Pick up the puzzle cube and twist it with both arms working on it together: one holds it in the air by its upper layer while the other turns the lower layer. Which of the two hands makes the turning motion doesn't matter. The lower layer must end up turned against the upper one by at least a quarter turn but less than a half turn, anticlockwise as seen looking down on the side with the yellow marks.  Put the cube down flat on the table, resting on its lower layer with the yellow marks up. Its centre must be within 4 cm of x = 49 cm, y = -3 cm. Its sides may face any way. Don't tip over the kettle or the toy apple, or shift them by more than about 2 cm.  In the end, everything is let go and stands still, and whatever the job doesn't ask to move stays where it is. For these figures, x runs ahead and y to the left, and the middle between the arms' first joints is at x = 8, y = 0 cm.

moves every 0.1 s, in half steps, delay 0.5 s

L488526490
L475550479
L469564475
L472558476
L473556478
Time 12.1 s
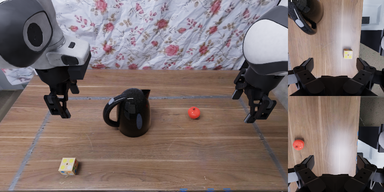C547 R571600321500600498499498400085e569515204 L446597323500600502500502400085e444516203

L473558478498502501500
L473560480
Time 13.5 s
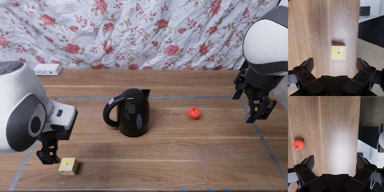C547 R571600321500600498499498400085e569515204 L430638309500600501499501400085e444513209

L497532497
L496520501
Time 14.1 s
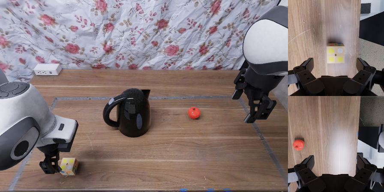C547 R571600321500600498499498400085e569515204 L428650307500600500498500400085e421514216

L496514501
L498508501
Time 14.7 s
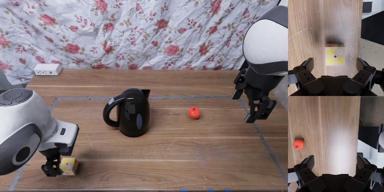C547 R571600321500600498499498400085e569515204 L427654307500600500498500400085e420512222

L498516501500500500484
L498528501500500500484
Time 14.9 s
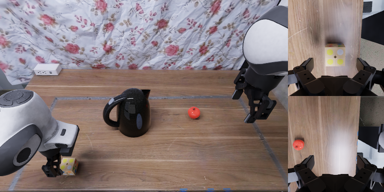C547 R571600321500600498499498400085e569515204 L427655307500600500498500400085e421512224

L498534501498500501488
L501526502
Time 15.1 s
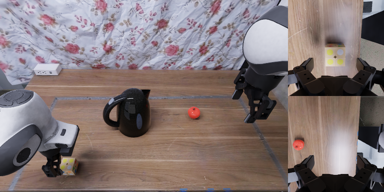C547 R571600321500600498499498400085e569515204 L427655307500600500498500400085e421512224

L501518502
L500516500
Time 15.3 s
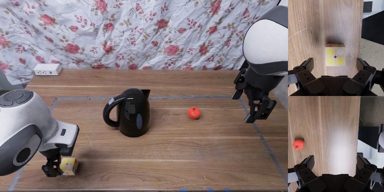C547 R571600321500600498499498400085e569515204 L427655307500600500498500400083e421512225

L500514500
L500514500
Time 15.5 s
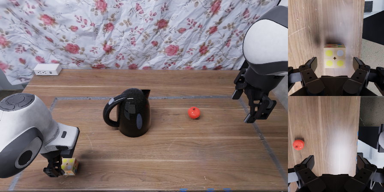C547 R571600321500600498499498400085e569515204 L427659307500600500498500400070e422511230

L500516500
L498512501
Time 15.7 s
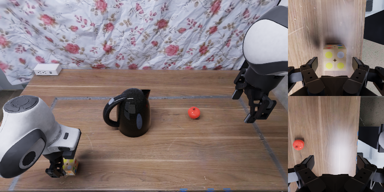C547 R571600321500600498499498400085e569515204 L427661307499600499498499400069e424510236

L501506502e498502511
hold
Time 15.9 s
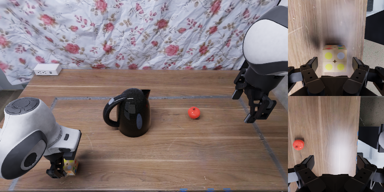C547 R571600321500600498499498400085e569515204 L427662307500600499498499400069e425509239

hold
hold
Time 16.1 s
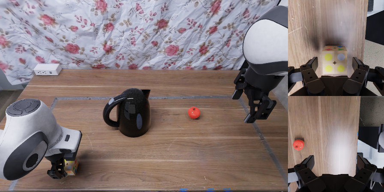C547 R571600321500600498499498400085e569515204 L427664307500600499498499400069e426509242

hold
hold
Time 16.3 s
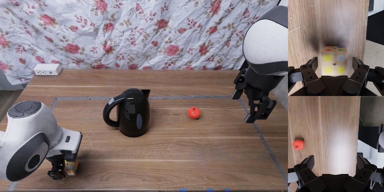C547 R571600321500600498499498400085e569515204 L427665307500600499498499400069e427509245

L499500498500500500460
L500500500500500500460
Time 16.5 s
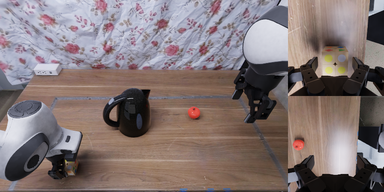C547 R571600321500600498499498400085e569515204 L427665307500600500498499400069e426509245

L500500500500500500460
L500500500500500500460
L500500500500500500460
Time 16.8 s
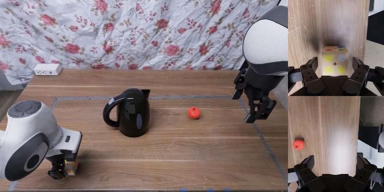C547 R571600321500600498499498400085e569515204 L427665307500600499498499400069e426509245

L500500500500500500460
R477498502500500511500 L504472500500500496460
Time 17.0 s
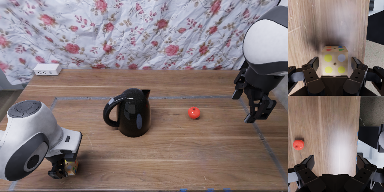C547 R571600321500600498499498400085e569515204 L427665307500600499498499400060e426509245

R454496502501500519500 L510442503501500491490
R441494503500500523500 L508420504500498489490
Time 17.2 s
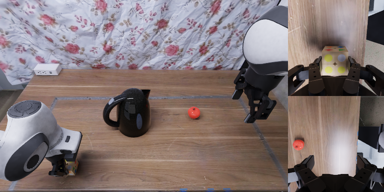C547 R571600321500600498499498400085e569515204 L427665307500600499498499400046e426509245

R467498502499500515500 L501452497
R467498502499500515500 L515462501499500496490e469530439
